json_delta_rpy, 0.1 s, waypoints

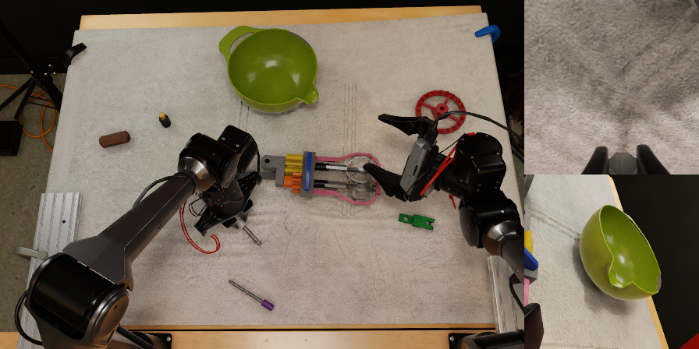R 338 -127 167, 59 77 -25, 61 -21 76, 88. L 242 126 50, -14 -11 -98, 70 -71 -2, 14. Camera -33 17 968, 37 6 -93, 0 -100 -7

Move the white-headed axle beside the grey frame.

{"right": {"position": {"x": 0.0, "y": 0.5, "z": 0.4}, "rotation": {"roll": 0.0, "pitch": -0.1, "yaw": 0.2}}, "left": {"position": {"x": 9.5, "y": 20.8, "z": 3.1}, "rotation": {"roll": -1.0, "pitch": -0.8, "yaw": 8.4}, "grip": 0.00}}
